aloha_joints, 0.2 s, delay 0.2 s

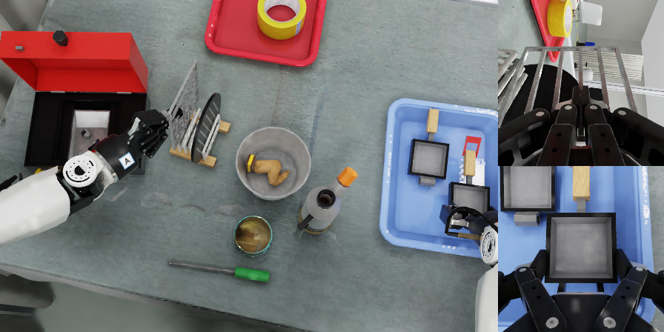R joints -22 -29 9 -59 55 -12 48, 473 -419 58, 53 3 -84, 6 -100 0, 76. L joints -40 40 -76 -72 64 -24 0, 510 176 160, 82 -54 -16, 17 -3 99, 5. Camera 156 -42 1052, 30 6 -95, 21 -98 0
[-0.695, 0.694, -1.331, -1.263, 1.113, -0.411, -0.004, 0.06, -0.388, -0.505, 0.163, -1.026, 0.968, -0.208, 0.836, 0.86]

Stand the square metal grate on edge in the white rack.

[-0.682, 0.666, -1.335, -1.207, 1.109, -0.436, -0.031, 0.00, -0.388, -0.505, 0.163, -1.026, 0.968, -0.208, 0.836, 0.40]
